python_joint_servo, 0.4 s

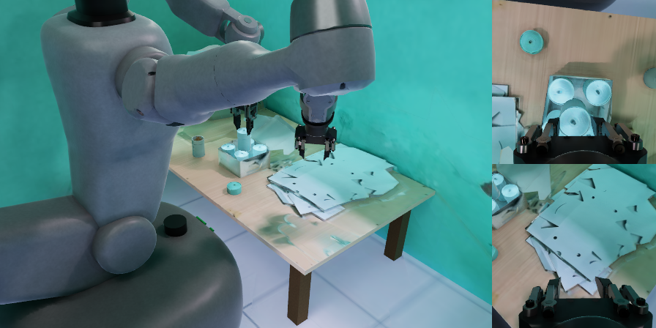R joints -83 -26 44 130 102 -37 1, 394 -187 193, 35 36 -87, 71 -70 0, 46. L joints 125 52 -81 -106 -3 -18 63, 421 145 122, 1 0 -100, -17 99 0, 40. Camera -324 -901 755, 51 70 -50, 81 -59 -1
right.servo_j([-1.453, -0.450, 0.768, 2.266, 1.774, -0.647, 0.023])
right.gripper.move(0.046)
left.servo_j([2.184, 0.914, -1.419, -1.848, -0.051, -0.309, 1.094])
left.gripper.move(0.040)

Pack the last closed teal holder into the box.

right.gripper.move(0.045)
left.servo_j([2.211, 0.923, -1.411, -1.837, -0.033, -0.300, 1.075])
left.gripper.move(0.000)
